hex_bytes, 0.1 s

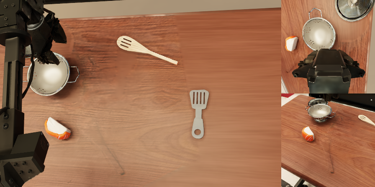R -305 633 255, -2 98 -20, 16 20 97, 42. Camera 724, -20 95 23, 98 20 0

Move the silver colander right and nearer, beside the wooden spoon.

86683682980D7FE7D92D8
